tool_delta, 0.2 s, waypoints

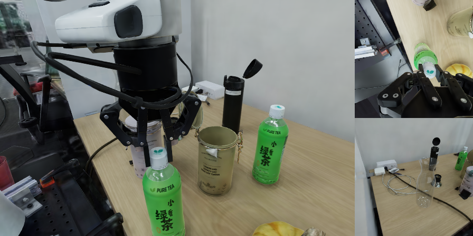R -40 186 252, 0 100 1, 97 -1 24, 30. Camera 394, -2 44 90, 100 5 0

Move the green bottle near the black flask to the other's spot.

R494500503501499500470
